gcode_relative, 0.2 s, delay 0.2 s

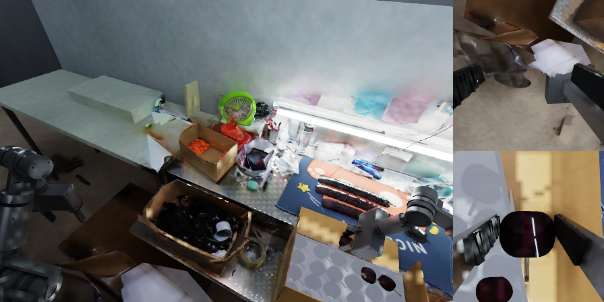R 456 -489 47, 25 20 -95, 82 -56 10, 57. L 483 526 146, 3 -2 -100, -2 -100 1, 96. Base. Camera 57 0 832, 76 -3 -65, -1 -100 3

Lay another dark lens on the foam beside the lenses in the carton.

T1 G91 G1 X-13.6 Y-0.9 Z-1.0 A0.2 B0.9 C-0.3 S52.5
M100 (base) 0.1 0.0 -0.1
